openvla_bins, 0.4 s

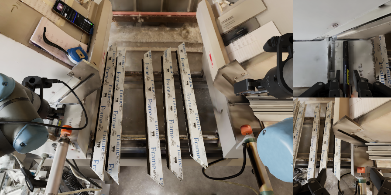R 297 -15 591, -4 16 99, 100 -1 5, 87. L -335 73 775, 5 29 95, 100 -3 -5, 29. Camera 975, 2 -60 -80

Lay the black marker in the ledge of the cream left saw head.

128 128 128 128 128 128 255 128 129 131 128 128 128 86
